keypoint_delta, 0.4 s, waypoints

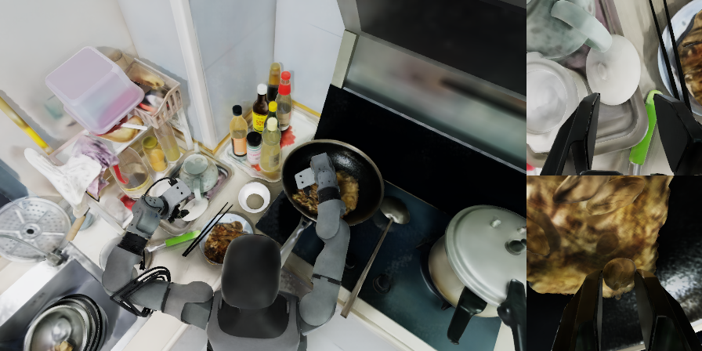R 219 878 524, 28 93 24, -19 -19 96, 20. L -236 878 427, 34 84 42, 63 13 -76, 40. Camera 1017, 1 85 53, 100 -1 0

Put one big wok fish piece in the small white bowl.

R383450462460491576449474557 L500500500503501497497499504
